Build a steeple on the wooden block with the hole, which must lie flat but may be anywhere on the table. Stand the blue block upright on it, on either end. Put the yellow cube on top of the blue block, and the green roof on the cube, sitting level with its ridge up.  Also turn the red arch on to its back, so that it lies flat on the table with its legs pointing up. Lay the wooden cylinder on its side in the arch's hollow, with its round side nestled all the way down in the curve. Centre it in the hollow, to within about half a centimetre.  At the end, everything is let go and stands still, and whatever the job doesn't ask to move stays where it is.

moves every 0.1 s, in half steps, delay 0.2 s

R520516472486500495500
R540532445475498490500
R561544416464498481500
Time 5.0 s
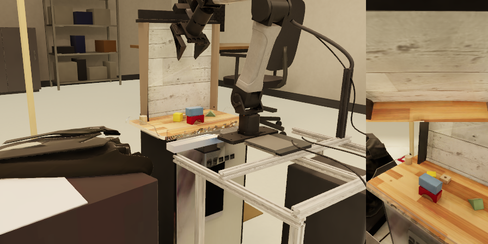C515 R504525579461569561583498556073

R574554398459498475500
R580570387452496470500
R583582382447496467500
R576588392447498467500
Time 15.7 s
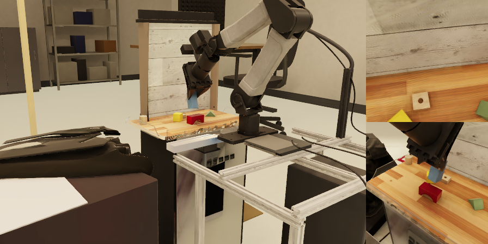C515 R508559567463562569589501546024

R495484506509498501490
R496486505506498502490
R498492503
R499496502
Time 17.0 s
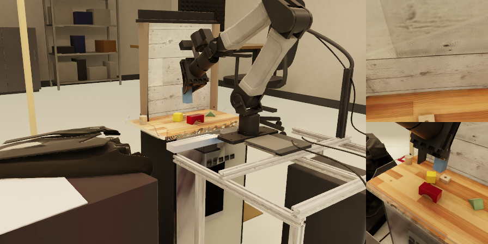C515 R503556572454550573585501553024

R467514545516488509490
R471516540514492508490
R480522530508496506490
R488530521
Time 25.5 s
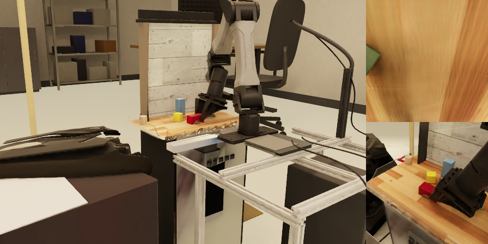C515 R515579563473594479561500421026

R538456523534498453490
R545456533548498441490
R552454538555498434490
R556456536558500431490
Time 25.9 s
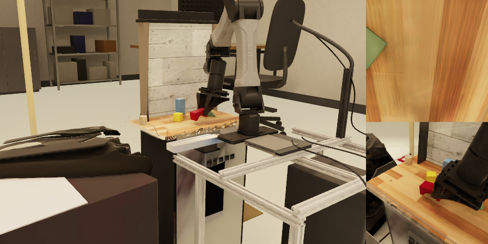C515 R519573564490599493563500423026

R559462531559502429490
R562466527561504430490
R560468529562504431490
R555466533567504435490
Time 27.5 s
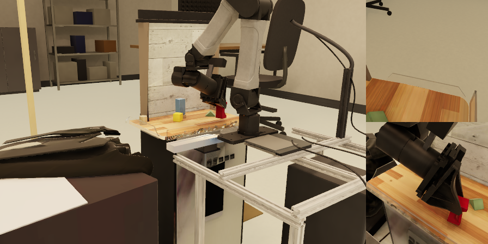C515 R538569569561538570576498435026

R494502508508498499490
R495498506507498500490
R495498504
R495498504
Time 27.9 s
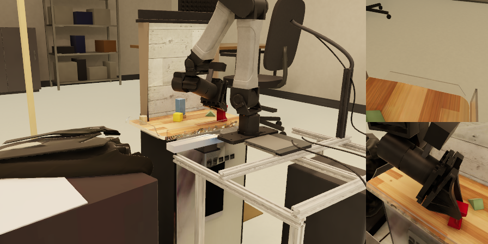C515 R538571569561536570576499435026

R495498504
R496498502
hold
hold
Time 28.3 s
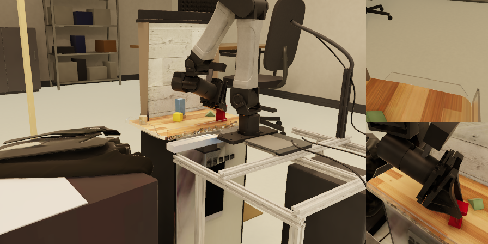C515 R537571570561536571576500435026

hold
hold
hold
hold
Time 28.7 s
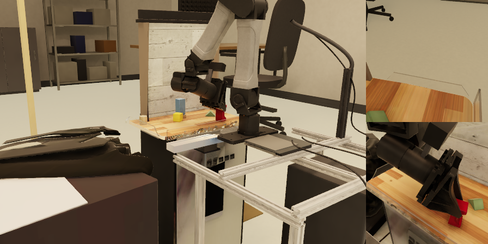C515 R537571570561535571576500435026

hold
hold
R503496500496502499529
R504490498492502497529
R503478492483500500528
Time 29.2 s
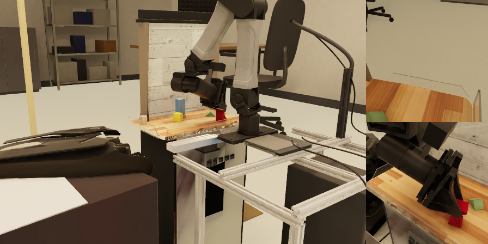C515 R537571570561535571576500435026

R498466489475498504508
R488460489461494523500
R484458488449492540500
R483470485436490550500
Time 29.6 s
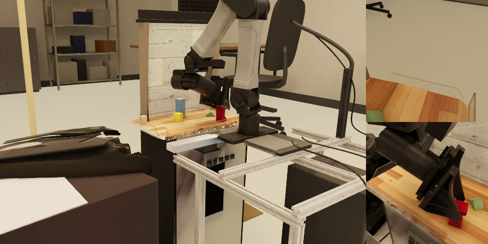C515 R537567569560540569577495436055

R478484479427486556500
R476492475423482558500
R472492470424482561500
R470484470426482565500
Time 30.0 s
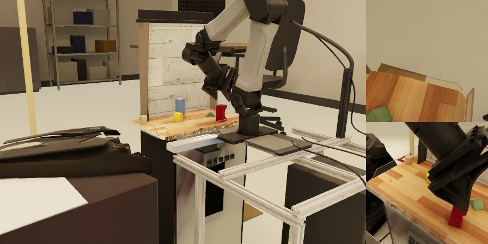C515 R538562570548570552575498434055

R470482470427482566500
R471484469426484568500
R472480467428486569500
R474476471431488568500
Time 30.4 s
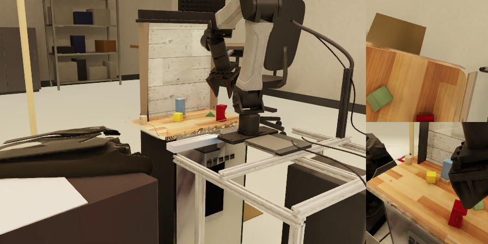C515 R538559570524594525576498435055

R478472476433492568500
R483472483443494562500
R484472488450496555500
R486484492462496542500
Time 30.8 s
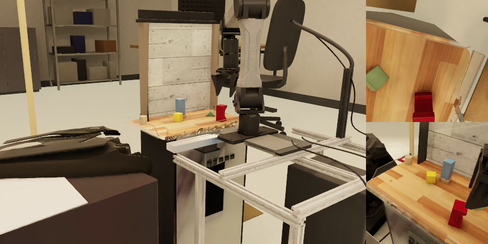C515 R539558570496600492575498434055

R487494498472498532500
R490494497485498521500
R491488499492500514500
R493482503499500512500
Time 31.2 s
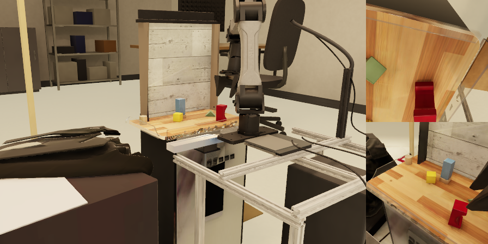C515 R538560570483595475576497435055

R494482505500502510500
R494484508503502510500
R495486506501502508500
R495490506503502507500
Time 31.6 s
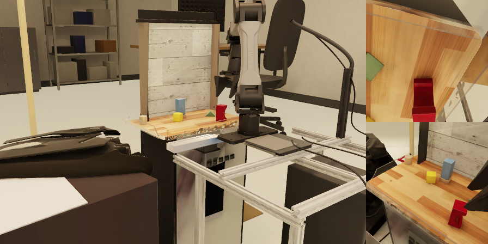C515 R538559570481595474576497436055

R498494503
hold
hold
hold
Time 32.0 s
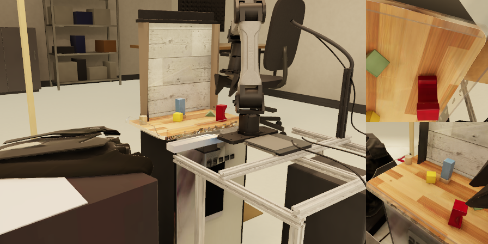C515 R537558571478594475576500435055

hold
R495516496494498508500
R493532493485498517500
R491554491481498519500
R491570489479500519500
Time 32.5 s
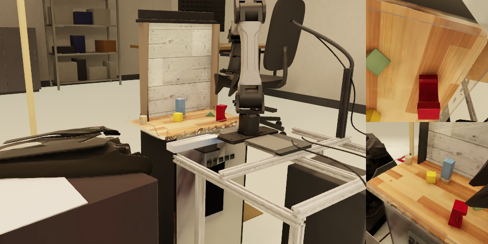C515 R537559570475593473576501435055

R491568489486500512500
R494564491493500507500
R498546496
R500530500499498502500
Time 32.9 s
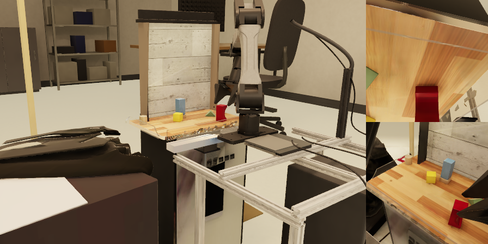C515 R536568568468587462576499435055

R499520502
R500514500
R499510502
R500508503
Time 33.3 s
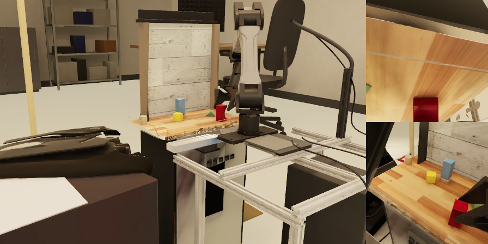C515 R536571568468586461576499435055

R500508503
R499508502
R499508502
R498506499
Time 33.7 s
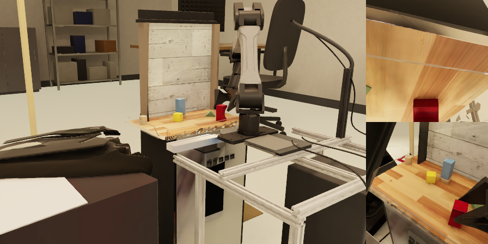C515 R536571568468587462576500435055

R500504497
R498502496
R499500494
R499500494
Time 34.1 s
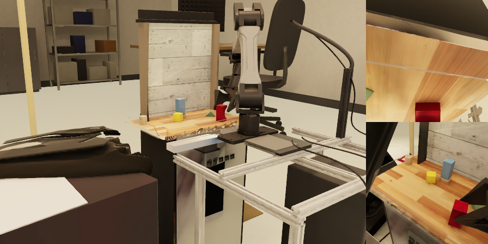C515 R536572569468587462576500435055

hold
hold
hold
hold
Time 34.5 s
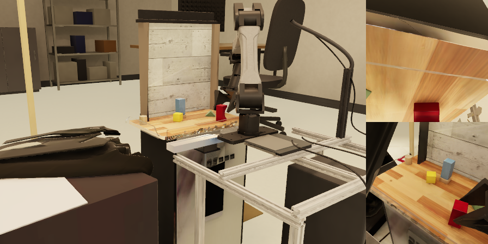C515 R536572568468587462576500435055

R500498500500502500460
R500498500500502500460
R499490502501500498460
R497482500502500494474
R499476504507500490475
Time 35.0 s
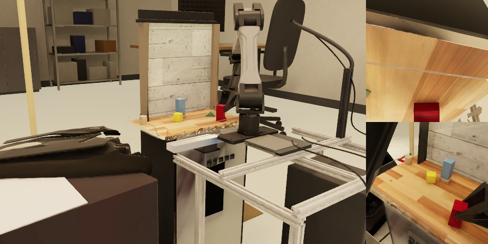C515 R536572568468586462576500435026

R504470508513500485475
R503466517531498471490
R501466526547498460490
R496470529564496450490
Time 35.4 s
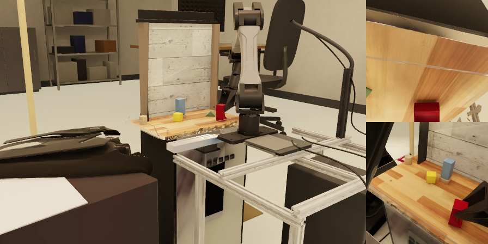C515 R536571569472589464576499436026

R494476535573498444490
R494484535578500443490
R495484541581502443490
R494484542583504447490
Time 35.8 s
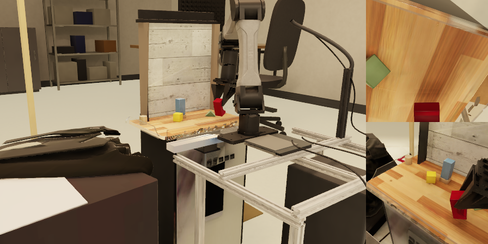C515 R532566568495600492581499441026

R493482547586504449490
R491480546590506454490
R490478545591506457490
R488482541587506462490
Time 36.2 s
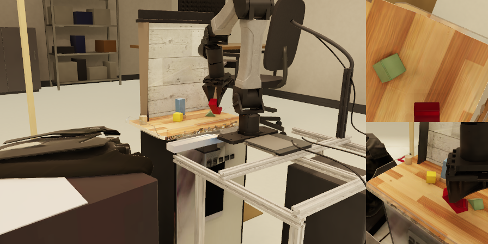C515 R529567567519594528585498448026

R486486537584506467490
R484488533578504475490
R480486530574504480490
R479490529565502488490
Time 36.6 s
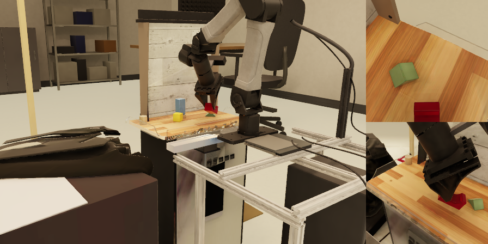C515 R525571567533574558589496454026

R478500526559502491490
R487516518542502493490
R492524514528502496490
R496518512517504500490
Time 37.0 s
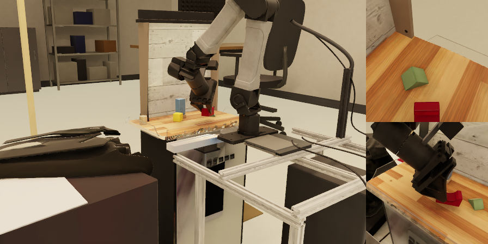C515 R523575567536556575591497458026

R497512510512504501490
R496504509509502504490
R496502505505500504490
R497502500
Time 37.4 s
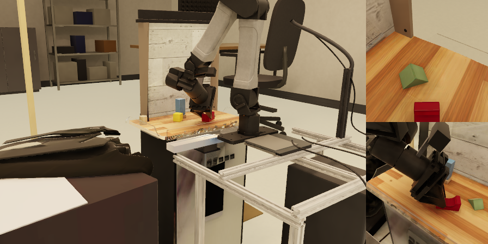C515 R523578568538551577590497457026

R496502499
R496502499
R496502499
R496502499
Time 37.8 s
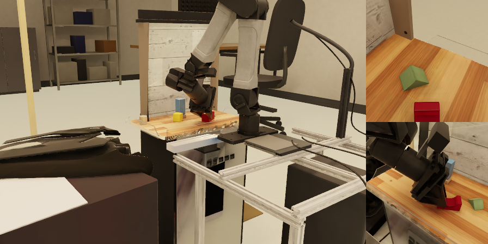C515 R523578568538550578590498457026

hold
hold
hold
hold
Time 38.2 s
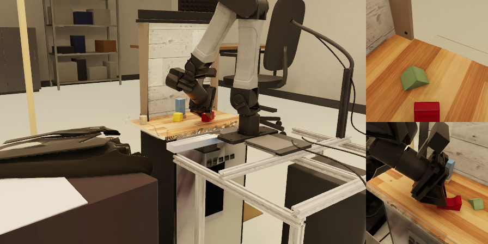C515 R523578568538550578590499457026

R498494499500502500529
R498486499500502503529
R502480487498504499528
R508470476498506496507
R495458462495506496500
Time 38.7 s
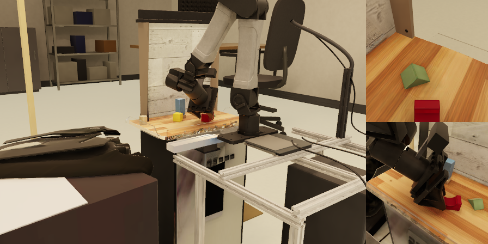C515 R523579567538551577590498457057

R484450454493508500500
R436450451486502505500
R401454453481498509500
R376476469479494512500
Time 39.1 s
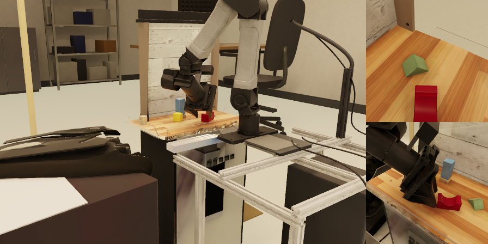C515 R517574560536555575591497459054

R373494484478492514500
R410506499484496508500
R436508506490498503500
R466500505
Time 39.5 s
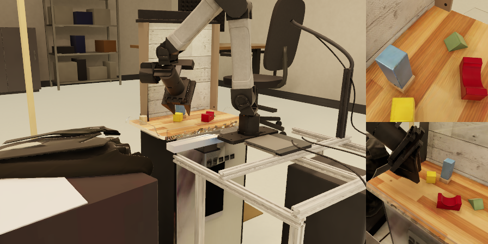C515 R496573557528566570593500464054

R483494507
R493486507
R494486508
R494484508
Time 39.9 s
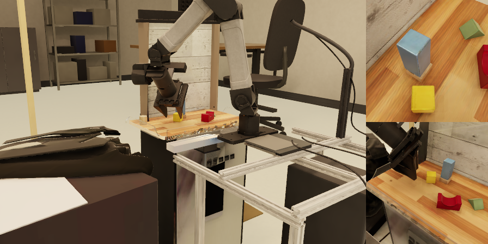C515 R493575556527568568593499464054

R494484508
R496486509
R500492507
R504496505
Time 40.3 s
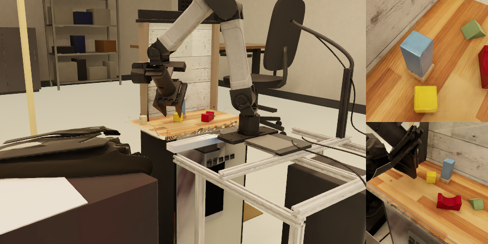C515 R491574557526568568593500464054

R505496504
R504498505
R502498504
hold
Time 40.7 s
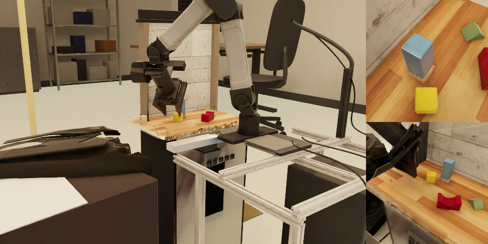C515 R492573557527567569593499464054

hold
hold
R508498533514502498500
R520496564529504494500
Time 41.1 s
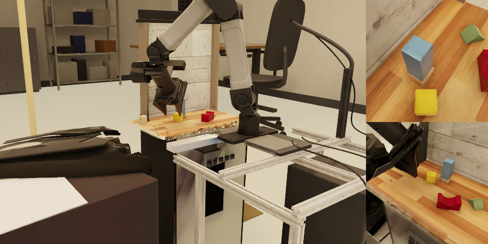C515 R492573557527567569593499464054

R525502578537504490500
R534508579538504488500
R524524549524500490500
R510532527515496496500
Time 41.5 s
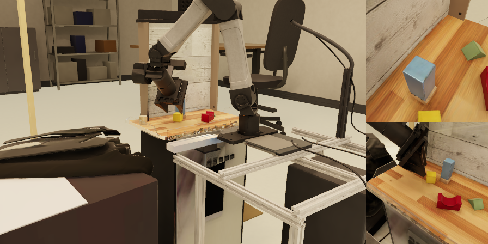C515 R495573566531555577593500462054

R499530512507496497500
R498526506
R500516503
R503510502
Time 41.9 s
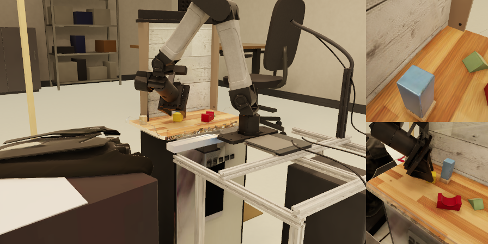C515 R496577569532550581593500463054

R506506499
R508508499
R508508499
R508508499
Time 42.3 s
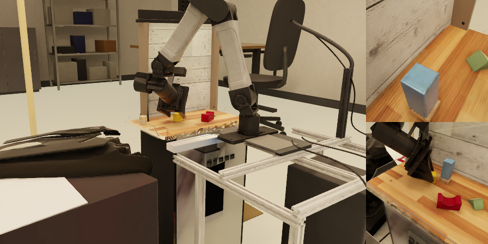C515 R495578570531550581593501464054

R507506497
R503502500
R503502500
hold
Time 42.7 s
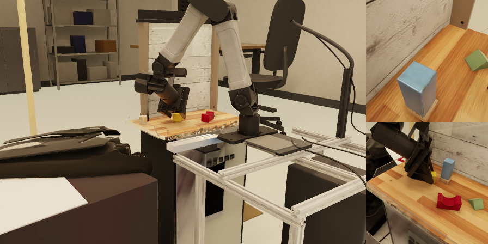C515 R496578569531550581593500464054

hold
hold
hold
R500498500498500499460
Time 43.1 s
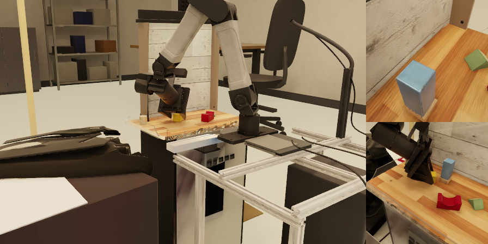C515 R496579569531549581593500464054

R500498500498500499460
R499490502498500499460
R497484500497500500475
R494472501496494499476
